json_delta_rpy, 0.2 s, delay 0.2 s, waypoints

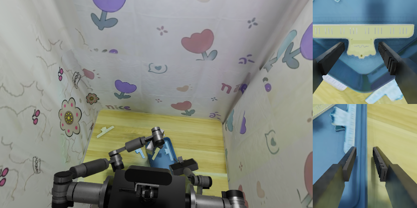R 304 -153 38, 58 23 -78, 38 -93 0, 25. L 368 2 23, 0 0 -100, -92 39 0, 51. Camera -91 -27 1310, 54 4 -84, 10 -99 2

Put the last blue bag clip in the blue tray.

{"right": {"position": {"x": -0.7, "y": -0.5, "z": 13.1}, "rotation": {"roll": -0.4, "pitch": 0.5, "yaw": -0.2}, "grip": 0.40}, "left": {"position": {"x": -2.0, "y": 11.5, "z": 33.3}, "rotation": {"roll": -0.4, "pitch": 0.3, "yaw": 0.1}, "grip": 0.71}}
